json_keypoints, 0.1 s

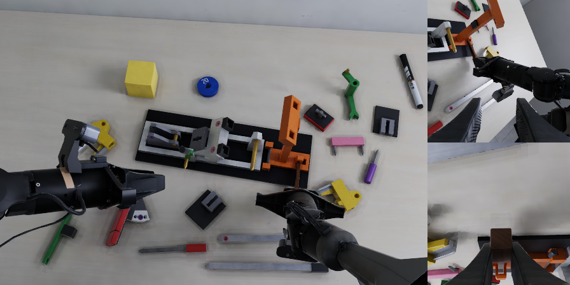R 301 -152 40, 55 -4 -83, 7 100 0, 16. L 218 104 296, 34 -80 -49, -37 -59 72, 31. Camera -1 -14 951, 40 4 -91, 10 -99 0
{"right": {"points": [234.3, -147.2, 139.8, 299.3, -169.7, 39.9, 301.8, -134.1, 39.9]}, "left": {"points": [176.7, 200.1, 354.9, 208.4, 88.6, 314.7, 227.3, 119.0, 278.0]}}

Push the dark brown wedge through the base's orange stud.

{"right": {"points": [237.1, -147.3, 139.1, 302.7, -161.9, 39.2, 304.0, -141.9, 39.1]}, "left": {"points": [176.6, 200.1, 354.9, 208.3, 88.4, 315.0, 227.4, 119.2, 277.8]}}
